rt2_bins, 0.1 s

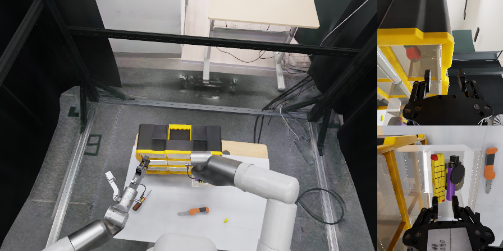R 427 -29 219, 10 -7 -99, -99 -10 -9, 23. L 433 221 300, 96 -27 1, -1 0 100, 44. Camera 56 15 1346, 48 3 -87, 10 -99 2

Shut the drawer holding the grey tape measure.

0 126 128 130 134 131 119 255 128 128 128 128 128 128 91
